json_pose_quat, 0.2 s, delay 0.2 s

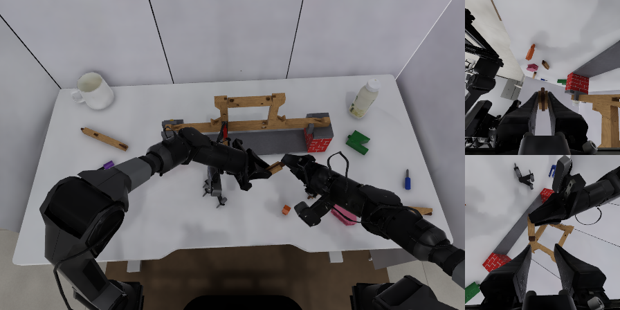R 276 -99 214, 64 59 -49, 13 54 83, 40. L 286 -41 155, -3 -82 -57, 95 15 -27, 17. Camera -5 23 834, 44 2 -90, 1 -100 -2
{"right": {"position": [0.276, -0.099, 0.214], "rotation": [0.272, 0.220, 0.834, 0.426], "gripper": 0.040}, "left": {"position": [0.286, -0.041, 0.155], "rotation": [0.264, 0.527, 0.711, -0.384], "gripper": 0.017}}

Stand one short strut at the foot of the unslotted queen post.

{"right": {"position": [0.272, -0.099, 0.194], "rotation": [0.245, 0.194, 0.853, 0.418]}, "left": {"rotation": [0.265, 0.527, 0.711, -0.384], "gripper": 0.000}}
